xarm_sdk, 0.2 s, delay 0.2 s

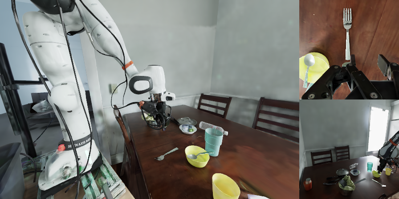R 355 -229 175, 12 -1 -99, 22 97 2, 45. Camera -46 -545 457, 69 69 -22, 70 -71 -4
arm.set_servo_cartesian([354.9, -229.3, 175.0, 178.9, 7.1, 166.9])
arm.set_gripper_position(435)

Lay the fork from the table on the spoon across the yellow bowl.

arm.set_servo_cartesian([351.8, -254.3, 110.2, 179.9, 10.2, 167.5])
arm.set_gripper_position(436)
